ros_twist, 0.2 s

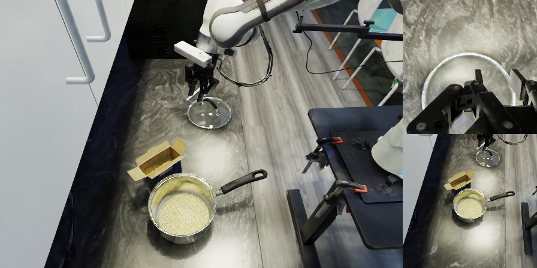R 686 -197 98, 28 27 -92, 69 -73 0, 40. Camera 697 523 739, -3 -65 -76, -100 5 0

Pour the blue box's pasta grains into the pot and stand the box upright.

twist: {linear: {x: 0.007, y: 0.141, z: 0.034}, angular: {x: 0.16, y: -0.18, z: -0.04}}
gripper: {position: 0.047}
